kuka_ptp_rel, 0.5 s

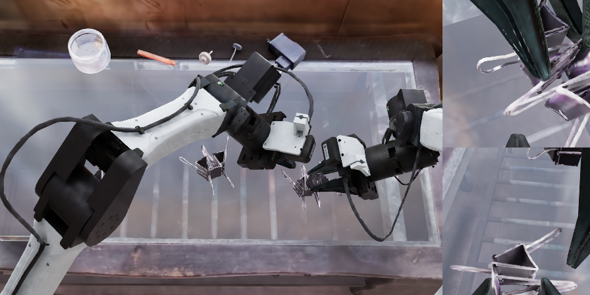R joints -1 112 58 -48 -56 -104, 276 -172 47, -11 83 -54, 99 13 0, 27. L joints -43 140 106 -36 41 60, 316 -127 27, -25 -66 -71, -94 35 0, 0. Camera -6 1 877, 38 -1 -92, 0 -100 1

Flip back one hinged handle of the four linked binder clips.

R: GRIP(12.3)
L: PTP_REL {A1 0.00, A2 0.09, A3 -0.11, A4 0.21, A5 0.00, A6 0.00}
